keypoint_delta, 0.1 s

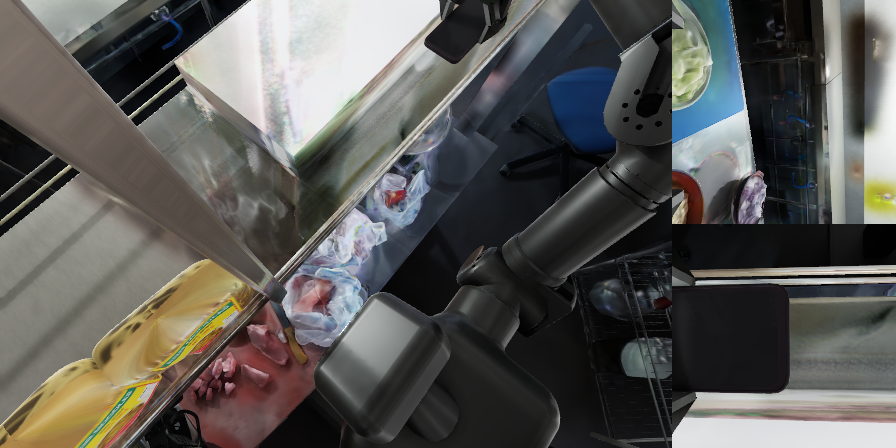R 235 495 548, -1 100 1, -75 -1 66, 75. L -443 891 -37, -55 28 79, 82 1 57, 107. Camera 1108, 0 95 32, 100 0 0

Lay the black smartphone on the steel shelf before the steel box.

R496501504469499526531501472
